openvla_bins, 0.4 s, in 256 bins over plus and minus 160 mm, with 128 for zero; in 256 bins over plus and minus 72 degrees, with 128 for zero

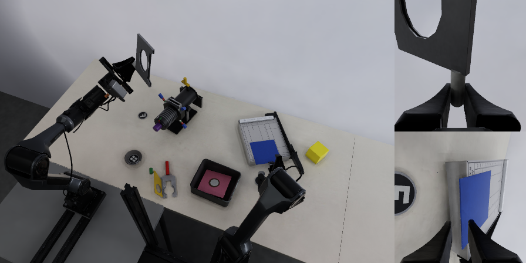R 307 145 1238, -12 -32 94, -7 -94 -33, 19. L -217 -232 1010, 72 -69 10, 38 51 77, 15. Camera 1154, 0 -58 -82

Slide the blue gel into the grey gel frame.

128 127 128 128 128 128 51 128 128 128 128 128 128 0
